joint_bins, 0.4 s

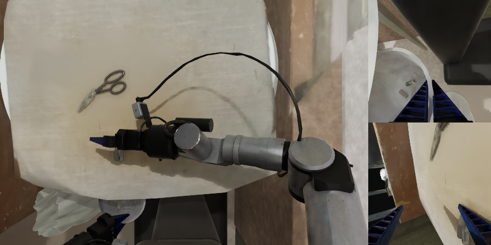R joints -55 -22 90 -82 -157 3 -109, 248 209 57, 10 89 -44, -5 -43 -90, 103. L joints 37 54 -45 -101 -48 -9 82, -29 172 -73, 21 -60 -77, -96 1 -28, 9. Camera 296 4 847, -1 -3 -100, -1 -100 3

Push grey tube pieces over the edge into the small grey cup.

129 132 144 109 132 116 125 255 128 128 128 128 128 128 128 0
